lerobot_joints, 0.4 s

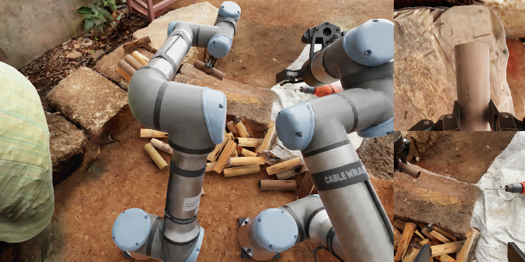R joints -71 -53 -112 -77 80 16, 377 -273 440, 50 -1 -87, 0 -100 1, 88. L joints -103 -124 -70 -73 101 -77, 690 -37 178, 8 18 -98, 89 -45 -1, 34. Camera -96 20 964, 50 0 -86, 0 -100 0
{"right_j1.pos": -71.3, "right_j2.pos": -53.1, "right_j3.pos": -111.6, "right_j4.pos": -76.9, "right_j5.pos": 80.4, "right_j6.pos": 15.7, "right_grip.pos": 100, "left_j1.pos": -103.0, "left_j2.pos": -124.1, "left_j3.pos": -70.5, "left_j4.pos": -73.2, "left_j5.pos": 101.0, "left_j6.pos": -76.8, "left_grip.pos": 39}

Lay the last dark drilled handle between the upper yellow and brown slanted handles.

{"right_j1.pos": -71.3, "right_j2.pos": -53.1, "right_j3.pos": -111.6, "right_j4.pos": -76.9, "right_j5.pos": 80.4, "right_j6.pos": 15.7, "right_grip.pos": 100, "left_j1.pos": -89.3, "left_j2.pos": -118.3, "left_j3.pos": -69.9, "left_j4.pos": -79.6, "left_j5.pos": 94.6, "left_j6.pos": -53.2, "left_grip.pos": 0}
